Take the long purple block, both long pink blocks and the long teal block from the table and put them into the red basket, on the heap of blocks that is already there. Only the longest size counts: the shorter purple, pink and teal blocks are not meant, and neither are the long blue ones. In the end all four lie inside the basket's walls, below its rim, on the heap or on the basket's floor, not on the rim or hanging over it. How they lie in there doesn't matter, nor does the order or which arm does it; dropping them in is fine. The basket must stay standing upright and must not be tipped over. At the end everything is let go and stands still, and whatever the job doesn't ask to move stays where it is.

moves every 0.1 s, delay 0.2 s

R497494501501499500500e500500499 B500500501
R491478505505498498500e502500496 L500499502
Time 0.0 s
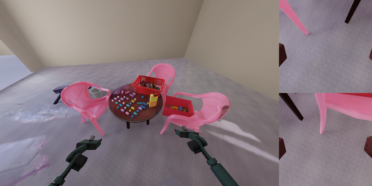C540 R601701343501580560600503495086e606641225 L396710326499580560600502498086e391641210 E500540

R481459507509496497500e502499493 L500498502
R472443505511494497500e502499490
R466433500513494497500e501499489
R463427496515494499500e501499487
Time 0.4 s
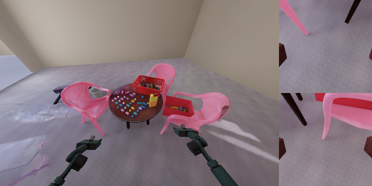C540 R592685344499573569600500501086e605641222 L396710326499580560600502498086e391641210 E500540

R464428491514495501500e502499488
R471437487512497502500e502499490
R479450487510497502500e502499491
R488470491506498501500e501499494
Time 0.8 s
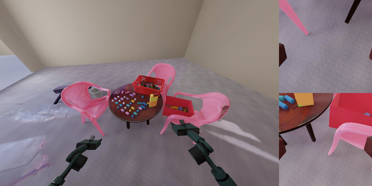C540 R577655341494557582600500508086e605641218 L396710326499580560600502498086e391641210 E500540

R497489497e501500499
R500498500
hold
hold
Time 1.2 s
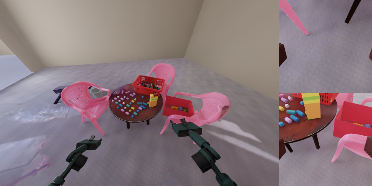C540 R574647338492553585600501509086e605641216 L396710326499580560600502498086e390641210 E500540

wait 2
L503492507501501499500e497500503
L511468523505506498500e488500512
L522439539509512496500e478500523
L533418542510517494500e471498533
L543405535511521495500e466494538
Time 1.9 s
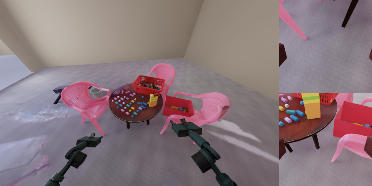C540 R574647338492553585600500509086e606640216 L401696335508575565599499489086e385641216 E500540

L549403520511525496500e465491538
L548415503510526497500e469489534
L539433494508521499500e476489526
L523461493505513500500e485492517
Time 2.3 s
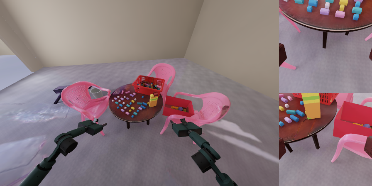C540 R574647338492553585600500509086e606640216 L422655345537563568589497454086e374638229 E500540

L508486497502505500500e494497505
L501498499
hold
hold
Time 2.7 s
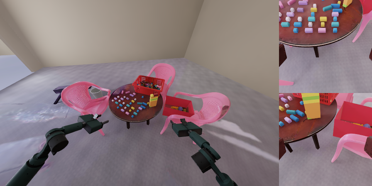C540 R574647338492553585600500509086e605640216 L428646343545560566583500444086e368636235 E500540

hold
B504502497
B509505494
B513507491
B516508491
B517509488
B517508488
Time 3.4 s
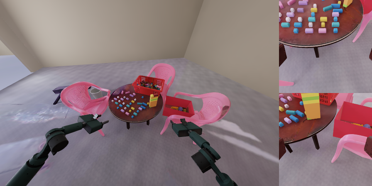C540 R574647338492553585600500509086e606640216 L428646343545560566583500444086e368636235 E500540

B517509488
B517509488
B517509488
B517509488
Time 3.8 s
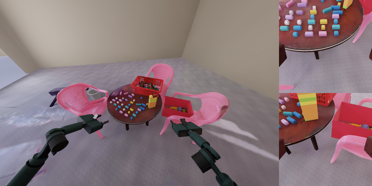C540 R574647338492553585600500509086e606640216 L428646343545560566583500444086e368636235 E500540

B517508488
B517508488
B517508488
B517509488
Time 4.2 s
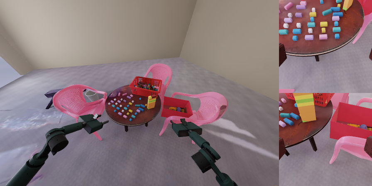C540 R574647338492553585600500509086e606640216 L428646343545560566583500444086e368636235 E500540

B517509488
B517509488
B517509489
B517509488
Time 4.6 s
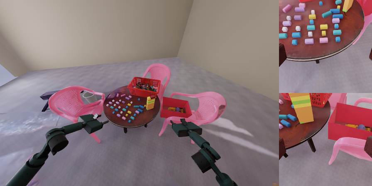C540 R574647338492553585600500509086e606640216 L428646343545560566583500444086e368636235 E500540

B517509488
B517509488
B517508488
B517508489
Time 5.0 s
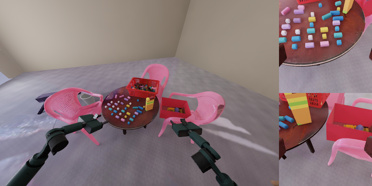C540 R574647338492553585600500509086e606640216 L428646343545560566583500444086e368636235 E500540

B517508488
B517509488
B517509488
B517509488
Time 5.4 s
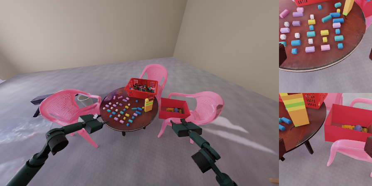C540 R574647338492553585600500509086e606640216 L428646343545560566583500444086e368636235 E500540

B517509488
B516509488
B516509488
B516509489
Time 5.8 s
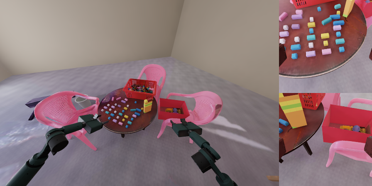C540 R574647338492553585600500509086e606640216 L428646343545560566583500444086e368636235 E500540

B517509489
B517509488
B517509488
B517508488
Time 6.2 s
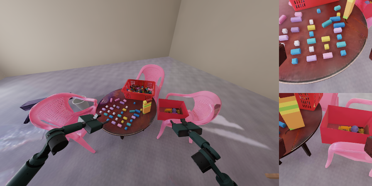C540 R574647338492553585600500509086e606640216 L428646343545560566583500444086e368636235 E500540

B517508488
B517508488
B517509488
B517509489
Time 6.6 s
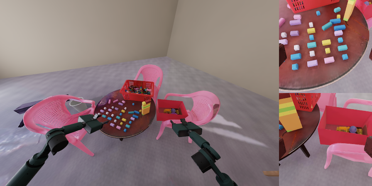C540 R574647338492553585600500509086e606640216 L428646343545560566583500444086e368636235 E500540

B517509489
B517509488
B517509488
B517509488
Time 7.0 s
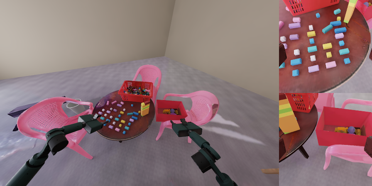C540 R574647338492553585600500509086e606640216 L428646343545560566583500444086e368636235 E500540

B517509488
B517509488
B517509488
B516509488
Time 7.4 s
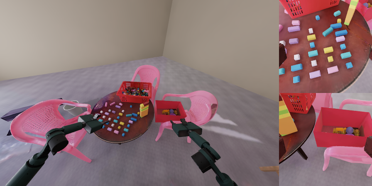C540 R574647338492553585600500509086e606640216 L428646343545560566583500444086e368636235 E500540

B516509488
B516509488
B517509488
B517509489
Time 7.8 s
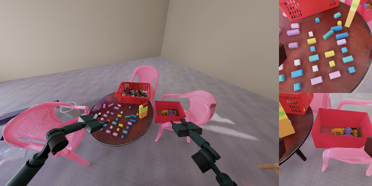C540 R574647338492553585600500509086e606640216 L428646343545560566583500444086e368636235 E500540

B517509488
B517509488
B517509488
B517509488
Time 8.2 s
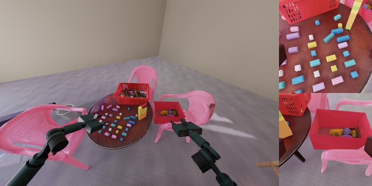C540 R574647338492553585600500509086e606640216 L428646343545560566583500444086e368636235 E500540

B517509488
B517509488
B516509488
B516509488
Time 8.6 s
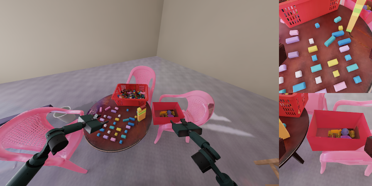C540 R574647338492553585600500509086e606640216 L428646343545560566583500444086e368636235 E500540

B516509489
B517509489
B517509488
B517509488
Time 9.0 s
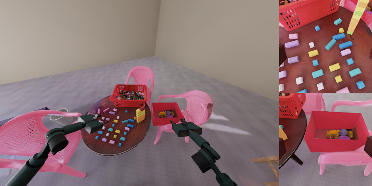C540 R574647338492553585600500509086e606640216 L428646343545560566583500444086e368636235 E500540

B517509488
B517509488
B517509488
B517509488
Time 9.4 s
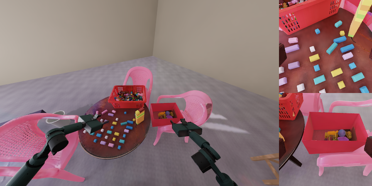C540 R574647338492553585600500509086e606640216 L428646343545560566583500444086e368636235 E500540

B516509488
B516509488
B516509488
B517509488
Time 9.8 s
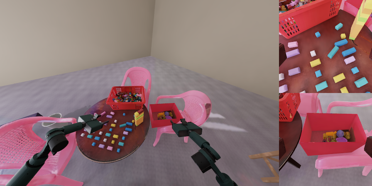C540 R574647338492553585600500509086e606640216 L428646343545560566583500444086e368636235 E500540

B517509489
B517509489
B517509488
B516509488
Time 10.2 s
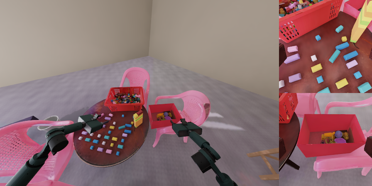C540 R574647338492553585600500509086e606640216 L428646343545560566583500444086e368636235 E500540

B516509488
B516509488
B517509488
B517509488
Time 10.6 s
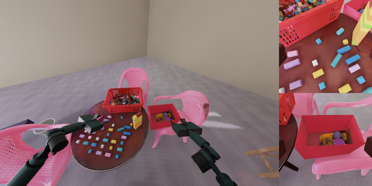C540 R574647338492553585600500509086e606640216 L428646343545560566583500444086e368636235 E500540

B517509488
B517509488
B516509488
B516509488
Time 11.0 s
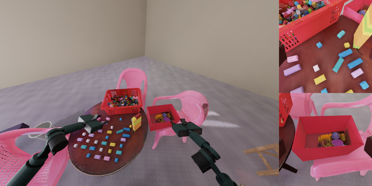C540 R574647338492553585600500509086e606640216 L428646343545560566583500444086e368636235 E500540

B516509488
B517509489
B517509489
B517509488
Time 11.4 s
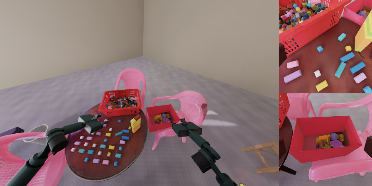C540 R574647338492553585600500509086e606640216 L428646343545560566583500444086e368636235 E500540

B517509488
B517509488
B517509488
B517509488
